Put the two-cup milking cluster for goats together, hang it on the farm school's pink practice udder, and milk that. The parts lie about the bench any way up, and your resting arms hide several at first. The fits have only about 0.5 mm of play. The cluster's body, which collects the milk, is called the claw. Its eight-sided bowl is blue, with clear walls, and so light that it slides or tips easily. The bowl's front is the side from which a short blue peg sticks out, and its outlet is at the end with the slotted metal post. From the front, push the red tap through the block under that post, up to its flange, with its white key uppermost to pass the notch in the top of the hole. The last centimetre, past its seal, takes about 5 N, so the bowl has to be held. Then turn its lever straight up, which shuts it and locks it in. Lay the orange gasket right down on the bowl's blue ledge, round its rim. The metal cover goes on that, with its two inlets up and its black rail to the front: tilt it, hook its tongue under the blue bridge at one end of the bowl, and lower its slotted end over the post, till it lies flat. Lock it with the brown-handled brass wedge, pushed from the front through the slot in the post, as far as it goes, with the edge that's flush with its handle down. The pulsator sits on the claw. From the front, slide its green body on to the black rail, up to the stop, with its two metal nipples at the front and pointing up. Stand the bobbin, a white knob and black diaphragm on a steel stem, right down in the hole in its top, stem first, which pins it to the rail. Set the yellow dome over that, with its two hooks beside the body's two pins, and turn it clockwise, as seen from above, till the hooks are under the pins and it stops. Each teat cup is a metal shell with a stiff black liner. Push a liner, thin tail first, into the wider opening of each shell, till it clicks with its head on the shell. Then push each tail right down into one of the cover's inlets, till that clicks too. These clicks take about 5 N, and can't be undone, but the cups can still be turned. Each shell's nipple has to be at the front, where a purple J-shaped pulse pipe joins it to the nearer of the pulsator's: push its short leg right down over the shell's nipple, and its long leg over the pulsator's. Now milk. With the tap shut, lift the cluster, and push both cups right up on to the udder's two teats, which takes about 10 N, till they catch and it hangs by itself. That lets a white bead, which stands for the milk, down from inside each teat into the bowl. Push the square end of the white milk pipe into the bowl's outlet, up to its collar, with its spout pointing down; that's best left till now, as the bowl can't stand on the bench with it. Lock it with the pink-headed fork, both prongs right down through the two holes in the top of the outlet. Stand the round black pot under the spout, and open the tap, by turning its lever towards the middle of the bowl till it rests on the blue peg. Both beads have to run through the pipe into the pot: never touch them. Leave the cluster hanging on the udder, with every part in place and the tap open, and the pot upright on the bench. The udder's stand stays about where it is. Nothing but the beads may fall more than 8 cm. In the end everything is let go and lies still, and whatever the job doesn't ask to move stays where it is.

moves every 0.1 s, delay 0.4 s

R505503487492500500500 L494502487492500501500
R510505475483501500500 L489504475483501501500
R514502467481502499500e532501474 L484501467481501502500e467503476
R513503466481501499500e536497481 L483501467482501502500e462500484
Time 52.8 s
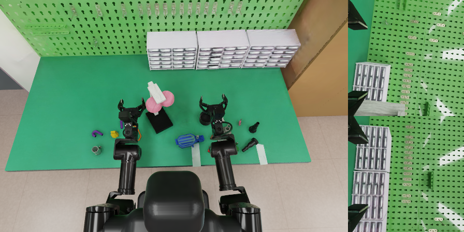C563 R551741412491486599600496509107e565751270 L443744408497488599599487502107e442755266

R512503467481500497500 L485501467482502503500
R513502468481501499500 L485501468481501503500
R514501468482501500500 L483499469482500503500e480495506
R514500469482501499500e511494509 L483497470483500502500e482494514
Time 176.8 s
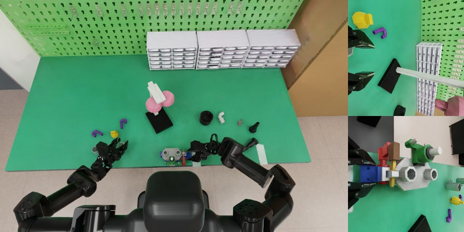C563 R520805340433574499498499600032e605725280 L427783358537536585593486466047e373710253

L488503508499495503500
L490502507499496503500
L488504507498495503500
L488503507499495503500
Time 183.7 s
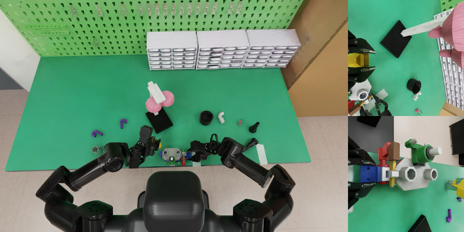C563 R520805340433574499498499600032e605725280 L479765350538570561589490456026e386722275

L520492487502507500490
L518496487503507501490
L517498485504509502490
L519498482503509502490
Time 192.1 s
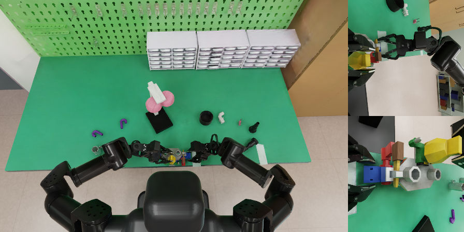C563 R521807340434575499498500600044e605725280 L498774329584554495493501400036e387719279

R499498501 L488491501
L475483502
L475485505
L473494503502494497500
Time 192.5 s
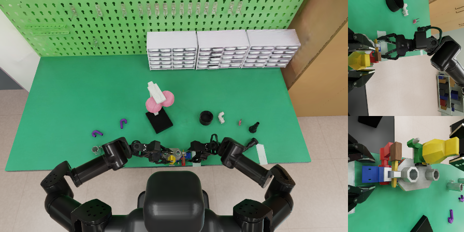C563 R520806340433574499498500600046e605725280 L498774329584554495493501400038e386719279

L468500501503490493500
L469507499500491496500
L470510498500489495500
L468510500502485492500
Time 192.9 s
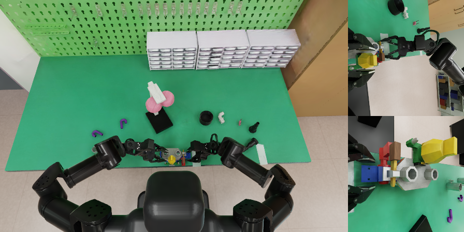C563 R520806340433574499498500600046e605725280 L490769330585552496494503400038e382715276

L473514497500489496500
L474514495499489496500
L469510498501485493500
L474513496499489497500
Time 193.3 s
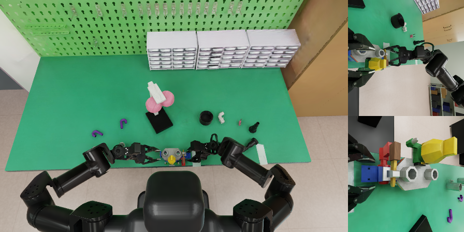C563 R520806340433574499498500600046e605725280 L479769331590543511509507401038e376710267

R510489500 L477513495499490497508
R520478500 L474508498501486494508
R523480503 L474513495499488497506
R527487504504499498500 L478512494498490498500
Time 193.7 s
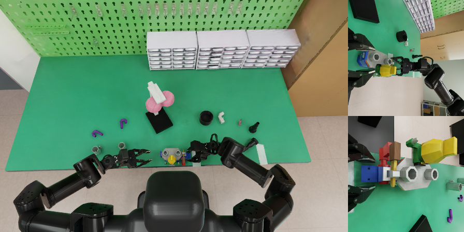C563 R520806340433574499498500600046e606725280 L468772330589536528527507404038e373707260

R533490504507498497500 L478508498500488496500
R540491506508499496500 L475511496499487496500
R540493505509498496500 L476512495499488497509
R540496505509498495500 L476511496499488498509
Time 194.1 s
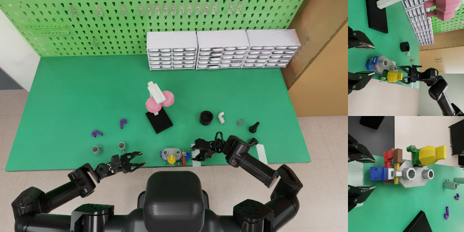C563 R526799341433574499497499600046e611720278 L459775330586530543543506410045e372706256

R541498505509498495500 L477510496499488498506
R529499503506499496500 L484507497499492498500
R530500503505499495508 L484508497499492499500
R533498504507498495508 L480508499499489498500
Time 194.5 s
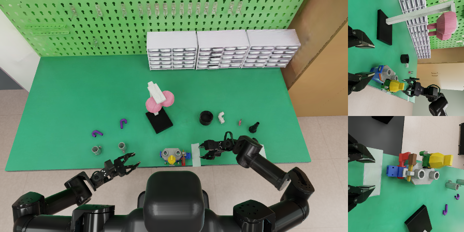C563 R539795343436576505493487599046e617714274 L450777329578524557558504419050e372706253

R541498507509498494506 L479510496499488498500
R530500504506499495500 L486508496499492499500
R529500503505499495500 L486507496499492499507
R533499504507497493500 L481507499499489498507
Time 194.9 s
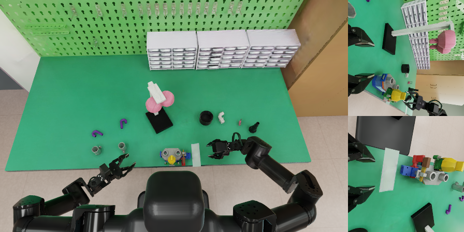C563 R551793345440579511489477597050e620710271 L443779329570522568569502428054e372706251

R542499507507497492500 L479510498498488498505
R529499505505498495500 L486507497499492499500
R529499506505498493507 L486507497499491500500
R534499506506497491507 L481507499499489499500
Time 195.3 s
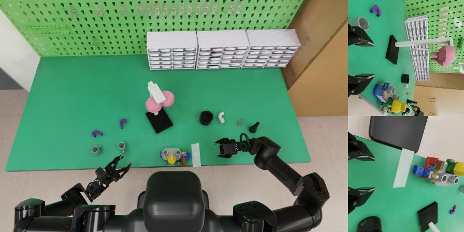C563 R563792347445581518483468593054e623706268 L436781329560520577579500439057e372707250

R541498508507497490505 L480509498499488499500
R529498506504498493500 L486507498499492500500
R528499506503498493507 L487507498498492499500
R533500507504496490507 L481507500499489499500
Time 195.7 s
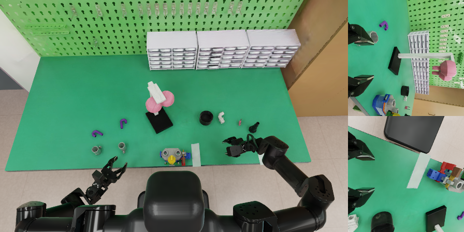C563 R575792349451585522476463590058e624703267 L429783329548520585587498451060e372709248

R540499509505496488505 L479509499499487500500
R527498506503498493500 L486507499499492500500
R527499506502498492500 L485506501499492500500
R533502507501496488500 L478507503498488500500
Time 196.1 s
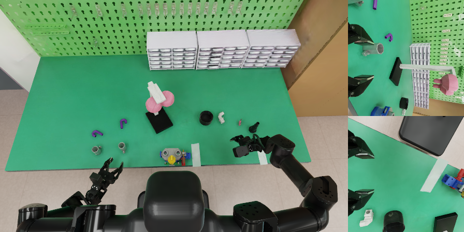C563 R587792352460588526467460586064e625701266 L422786329536520591593496464060e373710247

R535502509501496487500 L478508502498486500500e503506492
R533502510500496487500 L476509504499486501500e504508493
R535504510499496485500 L473512506498484501500
R527504509499497489500 L477510506498487501500
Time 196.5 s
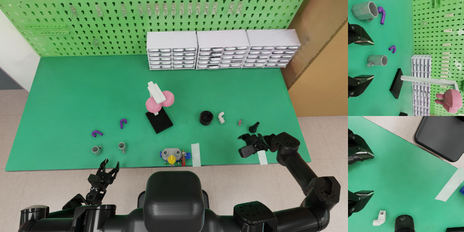C563 R599792355471592528457462582067e625700267 L415788330522522595597496478060e374713246

R523505508497497489500e493510512 L478509510499488501500
R525507508496497487500 L474510513499487502500
R519507508497498490500 L477509513499488501500
R510504504498499495500 L488504507500493501500
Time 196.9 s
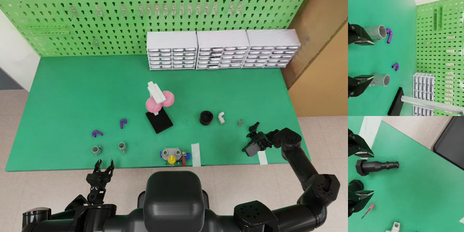C563 R613793358488596526446472579067e624701270 L405792332502524597600497499060e375715245

R503501502 L490503506500495501500
L488505507499494501500
R501502499 L487504507499493501500
R501502499 L490503506500495501500
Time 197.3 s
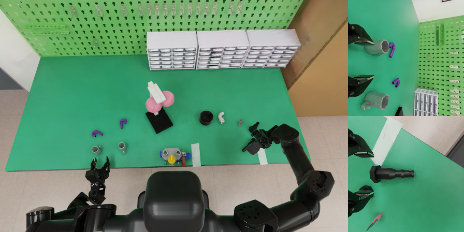C563 R622795361502597522440484578067e621704275 L396796335486525596599498515060e377719245

R501502499 L491503505500496500500
L492503504500496500500
L493502504500496501500
L493503504500496501500
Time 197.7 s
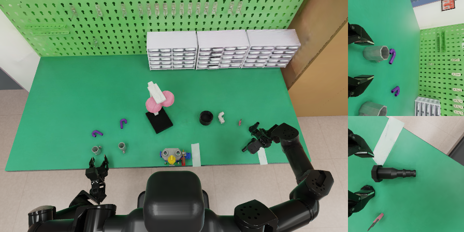C563 R622795362503597522440484578067e621704276 L392797338478526594597500523060e378720246

L493503504500497500500
L495502502
L497500501
hold
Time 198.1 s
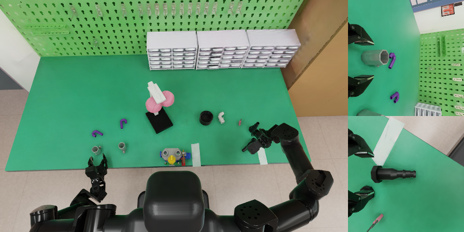C563 R623795362503598522439485578067e621704276 L389798339473526593596500528060e379722246

hold
R500508501 L497502508500499501500
R500514503 L495504513
R498515503 L496503515501498500500
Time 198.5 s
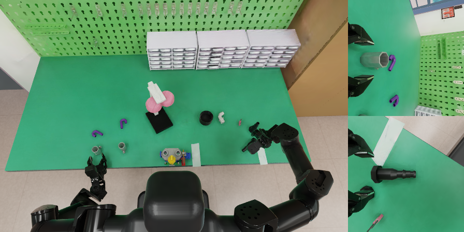C563 R623795362503598522439485578067e620704276 L388799340472526592596500529060e380723247

R498512503 L496503512
R499509503 L498502510
R500508502 L497502508
R500507502 L497502507
R500507502 L497502507
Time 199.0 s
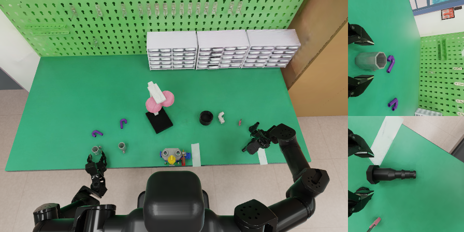C563 R623800363503598522439485578067e619706278 L386800344470526592595501531060e381725248

R499507502 L497502507
R499506502 L498501506
R499503501500500500463 L499500503500500500464
R500501500500500500463 L500500501500500500464
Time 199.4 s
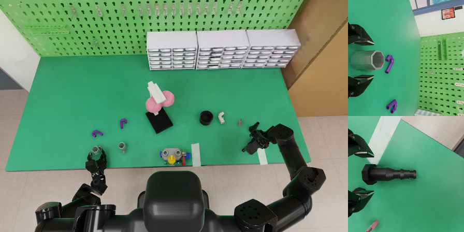C563 R623803363503598522439485578067e617708280 L385801347470526592595501531060e382726249

R500500500500500500473 L499500500500500500474
R500500500500500500486 L499500500500500500488
R500500500500500500486 L499500500500499500488
R500500500500500500486 L499501500500499500488
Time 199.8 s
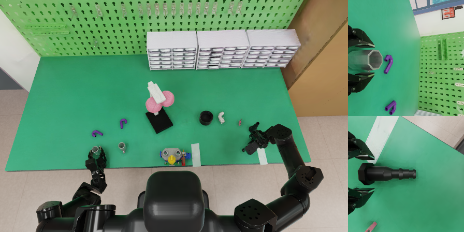C563 R623805364503598522439485578051e616709281 L385801349470526592595501531043e382727250

L500500500
hold
hold
hold
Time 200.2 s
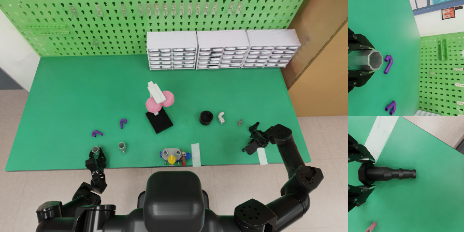C563 R623805364503598522439485578045e616709281 L385801349469526592595501532037e382726250

R499481501 L502481499499501500490
R497462501501499500490 L503462499499502500490
R489460509507496502490 L511465499500508499490
R480470512510492503490 L521480497500513498490
R476480509508491503490 L522490495499513498490
R476482508508492503490 L521490495499513498490
R474481509509491503490 L523489496499513498490
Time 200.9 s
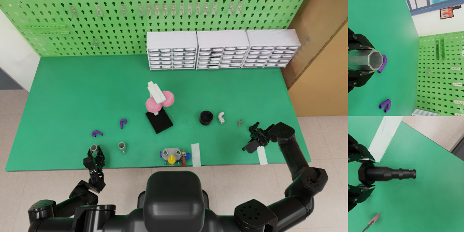C563 R621796364502597523438483577045e619706278 L386793349472526592596500529037e378719250

R476483508508491502490 L520491496499512498490
R475483508508492503490 L521491496499512498490
R473481508509492504490 L521491495499513498490
R473481507509492503490 L521491496499512498490
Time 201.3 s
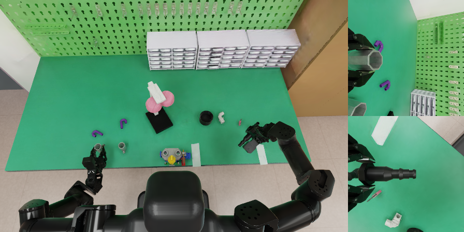C563 R610787369494593535430471566045e622702274 L395787348490528596599497511037e374712249

R473481506509492503490 L520491497499512499490
R471480506509491503490 L522489497499513498490
R472480505509491503490 L520489497499513498490
R472479505509492504490 L520489497499512499490
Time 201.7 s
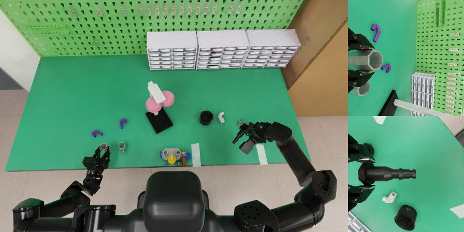C563 R599780373484588545425460552045e623700272 L404784347509529595600494492037e372707249

R471479504508492504490 L521489498499512499490
R471479503509492504490 L522488498499513498490
R483487502506495502490 L512491500500507499490
R484487500505495502490 L512492500500507499490
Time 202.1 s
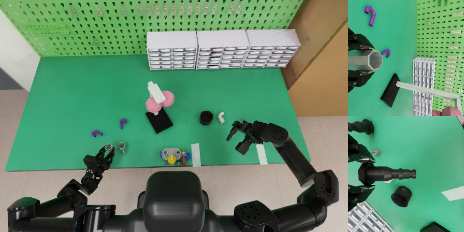C563 R587772375474580554422450537045e624699271 L413780345527530591596491474037e370702250

R476482501507494503490 L518491498499511498490
R470477501509492504490 L520488498500512498490
R482486500505495502490 L512491500501507499490
R484486499505496502490 L513492499500507499490
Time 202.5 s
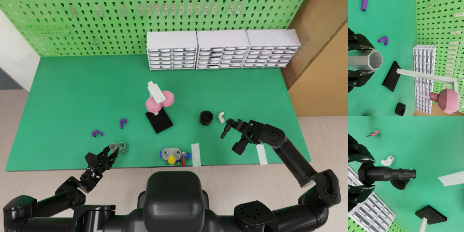C563 R577765376464573558421443523045e625698270 L420777344541531586591489461037e369698250

R476480499508494503490 L519490498499511499490
R470477498509491504490 L522487499499513499490
R482486498505495502490 L513490501500507499490
R483485498506495502490 L513490500500507499490
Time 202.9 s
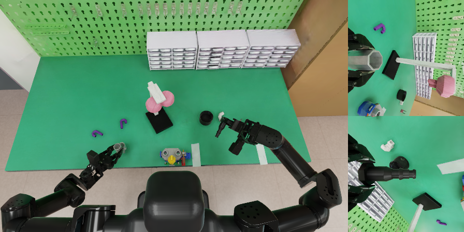C563 R567759377456566562422438511045e625698270 L427774343553531579585486449037e369697251

R476479497508493503490 L518490497499511499490
R472476495509492504490 L521487499499512498490
R483485497506495502490 L513491501500507499490
R483486496505495502490 L514491500500507499490
